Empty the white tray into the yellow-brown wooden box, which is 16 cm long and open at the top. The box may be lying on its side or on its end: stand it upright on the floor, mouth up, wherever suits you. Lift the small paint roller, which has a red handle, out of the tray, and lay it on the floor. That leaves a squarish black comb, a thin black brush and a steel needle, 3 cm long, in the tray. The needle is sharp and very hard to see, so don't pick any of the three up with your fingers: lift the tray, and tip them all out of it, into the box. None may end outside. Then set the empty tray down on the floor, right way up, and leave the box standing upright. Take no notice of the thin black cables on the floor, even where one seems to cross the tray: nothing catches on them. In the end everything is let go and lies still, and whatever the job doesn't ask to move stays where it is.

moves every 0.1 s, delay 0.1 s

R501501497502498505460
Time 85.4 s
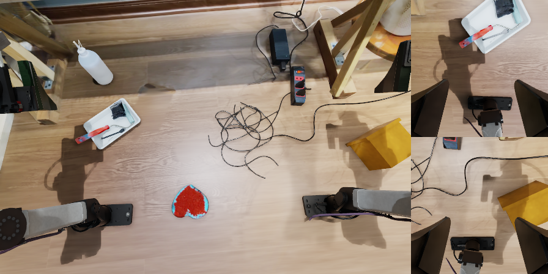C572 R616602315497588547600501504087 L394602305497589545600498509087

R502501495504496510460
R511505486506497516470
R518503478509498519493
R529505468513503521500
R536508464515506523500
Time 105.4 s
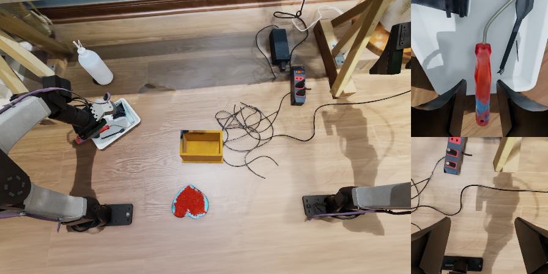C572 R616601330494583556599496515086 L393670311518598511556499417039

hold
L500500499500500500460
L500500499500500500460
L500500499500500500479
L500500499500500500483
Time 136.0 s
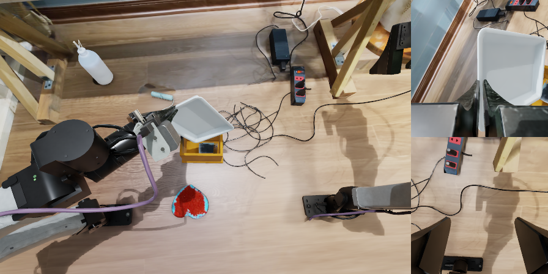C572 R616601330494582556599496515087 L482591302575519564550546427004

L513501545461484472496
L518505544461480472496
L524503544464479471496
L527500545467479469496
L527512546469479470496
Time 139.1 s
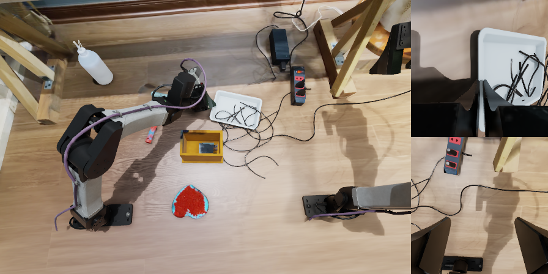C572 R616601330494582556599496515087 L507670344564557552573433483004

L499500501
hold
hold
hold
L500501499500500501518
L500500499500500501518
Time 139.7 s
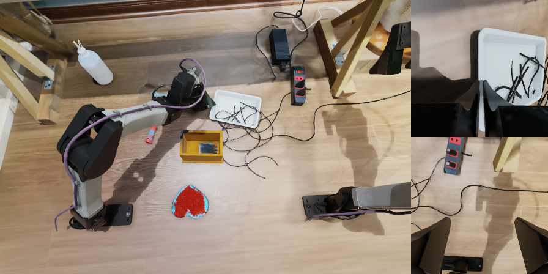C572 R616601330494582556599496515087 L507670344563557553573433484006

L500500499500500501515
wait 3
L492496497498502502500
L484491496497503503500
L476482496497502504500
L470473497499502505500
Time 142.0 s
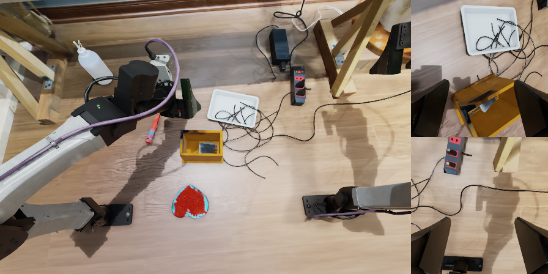C572 R616601330494582556599496515087 L485626320555560558584457466086

L500475494505502498500
L500475494505502498500
L500475494505502498500
L501477495505502498500
L501484496504502499500
L500495498
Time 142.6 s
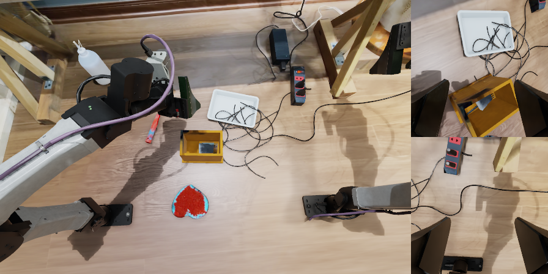C572 R616601330494582556599496515087 L486619318557556560582457462086

L500504499
L500505500
L500505501
L500504501
L500504501
L500504501
L500504501
L500504501
L500503501
L500503501
L500503501
L500503501
L500503501
L500503501
L500503501
L500503501
L500503500
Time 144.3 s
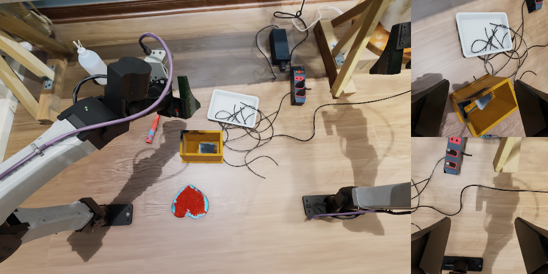C572 R616601330494582556599496515087 L485619318557556560582457462086

hold
hold
hold
hold
hold
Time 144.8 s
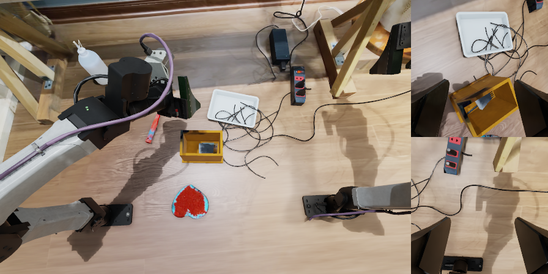C572 R616601330494582556599496515087 L485619318557556560582457462086

done
